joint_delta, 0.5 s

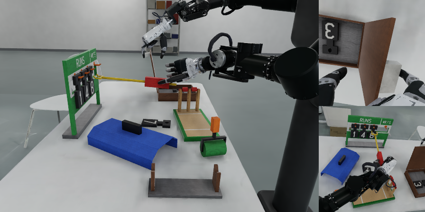R joints 88 -32 -25 38 -72 17 18, 576 -290 198, 2 8 -100, 95 31 4, 73, tips 0 84 196, 0 183 206, -11 117 143, -31 122 144, -48 130 145. L joints -46 -1 -34 -75 -131 -10 -21, 512 -13 145, 86 20 -46, 7 -96 -27, 21, tips 26 106 197, 28 159 206, 31 119 145, 49 121 142, 66 128 140. Camera 427 808 370, 10 -93 -36, -99 -11 1

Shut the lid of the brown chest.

R570353492702509552470507t500500500i500500500r500500500 L500500500500500500500479t500500500i500500500l500500500
